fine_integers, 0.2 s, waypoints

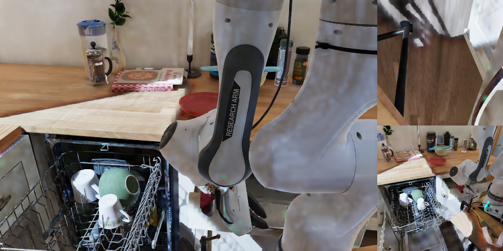R 186 -2 -100, -11 -67 -73, 97 -25 8, 32. Camera -340 290 459, 87 -17 -46, -19 -98 0
18579,-239,-10035,20209,15180,-7197,3213

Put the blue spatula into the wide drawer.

20747,622,-3637,20510,14919,-8115,3108
